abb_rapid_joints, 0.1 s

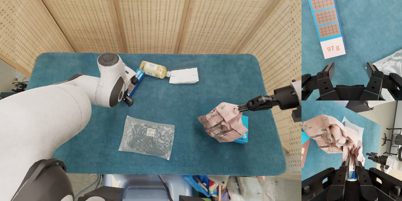R joints -9 9 -18 -116 41 86 85, 468 -301 289, -15 77 -62, -11 60 79, 10. L joints -8 15 2 -131 -2 143 -16, 519 194 102, -5 0 -100, -55 -83 3, 62. Camera 232 23 871, 36 4 -93, 11 -99 0
T_ROB_R: MoveAbsJ [-9.4,9.5,-18.0,-115.7,40.8,86.0,84.6], vmax, fine, tool0;
T_ROB_R: g_MoveTo 9.7;
T_ROB_L: MoveAbsJ [-8.1,15.1,1.9,-130.7,-1.8,143.3,-16.2], vmax, fine, tool0;
T_ROB_L: g_MoveTo 62.3;

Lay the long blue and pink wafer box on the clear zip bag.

T_ROB_R: MoveAbsJ [-9.4,9.3,-17.9,-116.0,40.8,86.3,84.6], vmax, fine, tool0;
T_ROB_R: g_MoveTo 0.0;
T_ROB_L: MoveAbsJ [-8.3,19.1,2.4,-122.2,-2.3,138.8,-20.1], vmax, fine, tool0;
T_ROB_L: g_MoveTo 73.2;
